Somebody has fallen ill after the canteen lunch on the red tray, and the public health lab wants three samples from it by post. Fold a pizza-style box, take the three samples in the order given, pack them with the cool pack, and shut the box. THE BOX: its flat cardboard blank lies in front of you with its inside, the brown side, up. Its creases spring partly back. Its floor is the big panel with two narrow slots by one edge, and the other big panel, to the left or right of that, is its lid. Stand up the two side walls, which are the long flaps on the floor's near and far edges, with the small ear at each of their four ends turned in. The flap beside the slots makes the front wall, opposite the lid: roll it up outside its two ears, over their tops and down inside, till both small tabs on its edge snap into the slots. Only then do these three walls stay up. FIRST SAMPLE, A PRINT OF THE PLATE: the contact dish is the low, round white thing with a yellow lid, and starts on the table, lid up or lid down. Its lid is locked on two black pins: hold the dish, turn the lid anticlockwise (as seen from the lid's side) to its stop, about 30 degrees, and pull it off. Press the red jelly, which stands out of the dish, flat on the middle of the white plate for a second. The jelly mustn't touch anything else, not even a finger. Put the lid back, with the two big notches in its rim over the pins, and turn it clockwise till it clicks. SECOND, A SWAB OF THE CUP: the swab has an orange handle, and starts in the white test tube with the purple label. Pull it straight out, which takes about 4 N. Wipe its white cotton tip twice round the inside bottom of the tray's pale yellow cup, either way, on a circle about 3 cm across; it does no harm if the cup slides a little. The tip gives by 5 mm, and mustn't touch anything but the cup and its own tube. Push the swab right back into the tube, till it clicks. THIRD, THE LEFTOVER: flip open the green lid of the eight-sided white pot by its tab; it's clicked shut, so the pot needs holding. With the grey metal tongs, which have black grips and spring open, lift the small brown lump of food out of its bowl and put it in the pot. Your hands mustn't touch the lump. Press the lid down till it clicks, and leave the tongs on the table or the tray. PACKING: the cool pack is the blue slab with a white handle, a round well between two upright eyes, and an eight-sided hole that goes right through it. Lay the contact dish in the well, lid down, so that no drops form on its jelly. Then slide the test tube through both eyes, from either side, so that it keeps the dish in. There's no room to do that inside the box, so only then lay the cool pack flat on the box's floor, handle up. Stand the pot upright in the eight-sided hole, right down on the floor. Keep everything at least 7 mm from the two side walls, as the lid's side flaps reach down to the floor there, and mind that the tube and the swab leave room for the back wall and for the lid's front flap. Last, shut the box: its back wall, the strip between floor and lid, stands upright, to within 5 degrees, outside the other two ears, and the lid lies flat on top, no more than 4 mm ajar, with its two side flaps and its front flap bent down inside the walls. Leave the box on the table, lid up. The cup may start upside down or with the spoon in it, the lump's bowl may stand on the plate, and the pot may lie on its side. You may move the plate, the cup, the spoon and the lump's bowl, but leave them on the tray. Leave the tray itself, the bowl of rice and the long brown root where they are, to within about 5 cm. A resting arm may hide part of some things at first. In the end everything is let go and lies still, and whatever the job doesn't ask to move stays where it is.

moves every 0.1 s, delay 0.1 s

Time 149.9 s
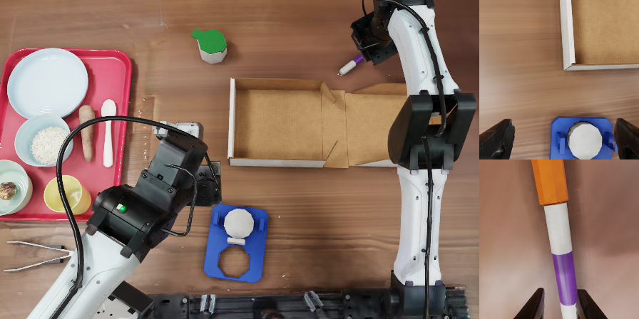C574 R570719382502598520551517415022 L479681302522584550598480492067

R501500500499489492508 L480492510512508499500
R500500501500493495509 L479492513513508500500
R500500501500496496505 L482494510511508501500
R500510503500497497500 L482494511512508502492
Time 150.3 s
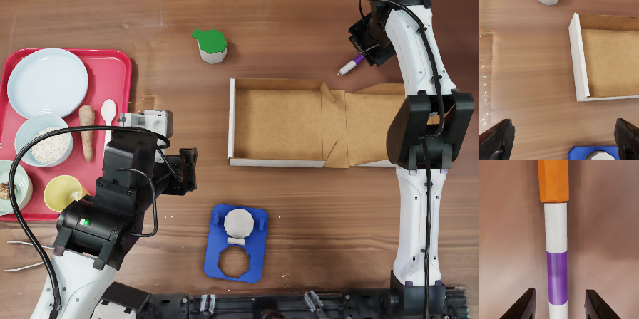C574 R570719381505598519560513421032 L470675309523573564597479489067

R500520505500498498500 L481492513514509504492
R500521505 L486496509511508504500
R500527500497498498500 L486495509512509506492
R500527501497499498500 L484494512514508507492
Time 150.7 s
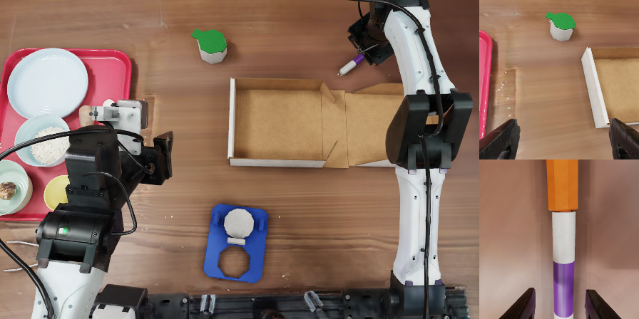C574 R571722383506598521560514421032 L461669315522562576598484485059

R500520501 L488497509511507506500
R500514501 L491500507509507507491
R500507502 L491500507509506507491
R500504503 L489499508509505507500
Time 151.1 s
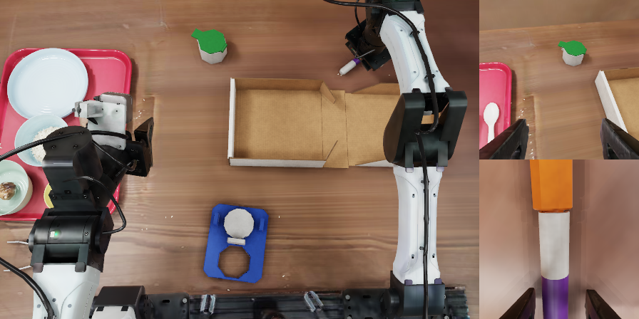C574 R571727382506598518561511421032 L454664320518549585598495482045

R500504503 L494503504506505506500
R500504503 L501506501502505503492
R500504501 L504510498499505502492
R500504502 L505509498499505501495
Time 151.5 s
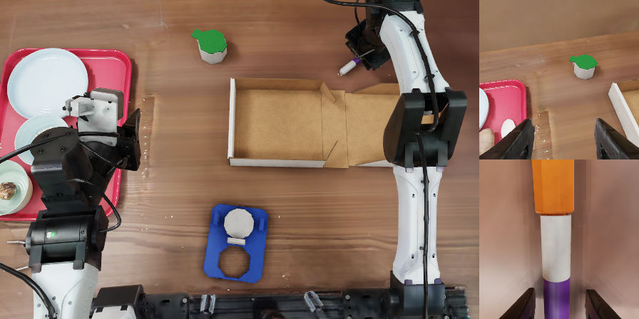C574 R571727382506598519561511421032 L451662322516544588598500482039

R500504501 L505509498499504500500
R499503501 L504509498499504500500
R499504500 L504509498499504500500
R499504500 L504507498499503500500
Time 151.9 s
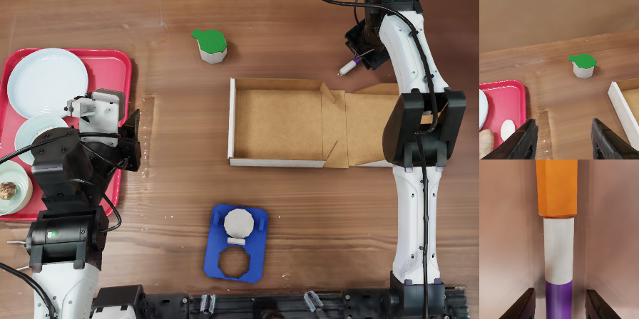C574 R571727383507598520561511422032 L452663322517544588598501481036

R499503499 L503504499
R499503499500499501468 L502502499
R499503499499499501468
R499503497499500501486
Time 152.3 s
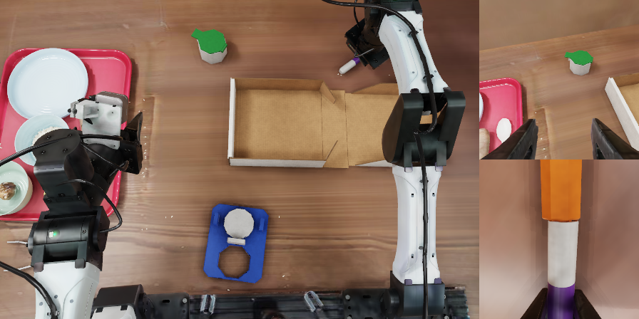C574 R571727384508598521561512422015 L452665321519545587598500478036

R499503496498500501487
R499503496498500501487
R499503496
R499502497
R499503497
R499502497
R499497497
R499493496
R499490496
